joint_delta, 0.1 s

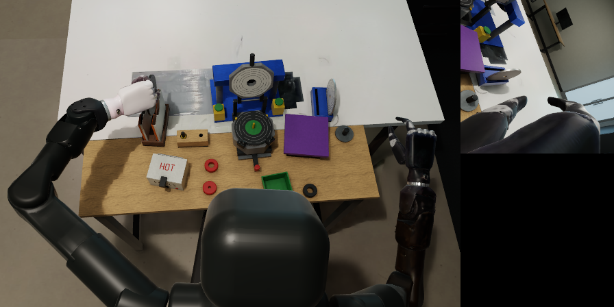R joints -14 -38 -15 -11 -33 4 7, 494 -381 256, 85 46 -26, 42 -30 85, 24, tips -19 85 181, -20 128 190, -27 87 128, -44 92 126, -64 97 121. L joints -78 66 -83 21 77 -10 40, 580 292 238, 87 1 -49, 2 -100 0, 5, tips -2 110 161, -3 144 167, 13 111 115, 30 104 112, 46 110 111. Camera -16 42 1180, 40 1 -92, 5 -100 1

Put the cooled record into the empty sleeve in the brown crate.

R500500500500500500500506t500501500i500499500 L499497473501488518502495i500500500
